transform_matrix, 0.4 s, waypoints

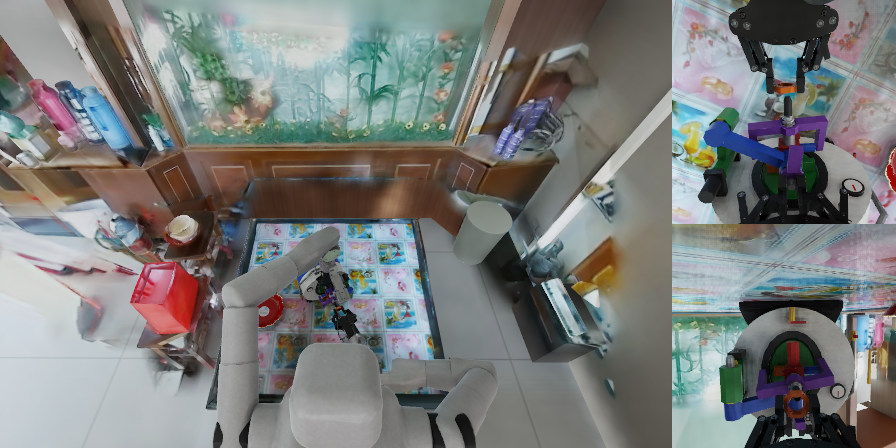R 416 0 116, 86 42 -28, -44 90 0, 24. L 499 44 174, 0 -2 -100, -44 90 -1, 9. Camera -72 14 1237, 64 0 -77, 2 -100 1
right matrix: -0.253 -0.438 0.863 0.416 -0.124 0.899 0.420 0.000 -0.960 0.000 -0.282 0.116; gripper: 0.024
left matrix: -0.897 -0.441 -0.004 0.499 -0.441 0.897 -0.017 0.044 0.010 -0.013 -1.000 0.174; gripper: 0.009

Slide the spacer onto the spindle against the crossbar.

right matrix: -0.295 -0.446 0.845 0.421 -0.150 0.895 0.420 0.005 -0.944 -0.003 -0.331 0.116; gripper: 0.000
left gripper: 0.000
